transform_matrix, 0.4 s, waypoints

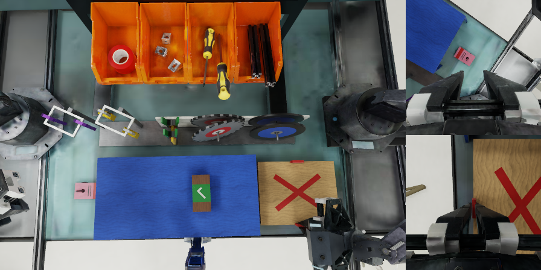R -283 -272 64, 0 35 -94, 100 0 0, 6. L -212 328 238, -22 -14 -97, -56 83 0, 32. Camera -147 -6 682, 16 -2 -99, -2 -100 2
right matrix: 0.004 1.000 -0.001 -0.283 0.935 -0.003 0.354 -0.272 0.354 -0.002 -0.935 0.064; gripper: 0.006
left matrix: -0.801 -0.558 -0.217 -0.212 -0.539 0.830 -0.144 0.328 0.260 0.001 -0.966 0.238; gripper: 0.032

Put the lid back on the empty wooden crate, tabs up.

right matrix: 0.000 1.000 0.000 -0.283 0.937 0.000 0.350 -0.273 0.350 0.000 -0.937 0.057; gripper: 0.000
left matrix: -0.804 -0.556 -0.213 -0.211 -0.536 0.831 -0.146 0.328 0.259 -0.003 -0.966 0.238; gripper: 0.034
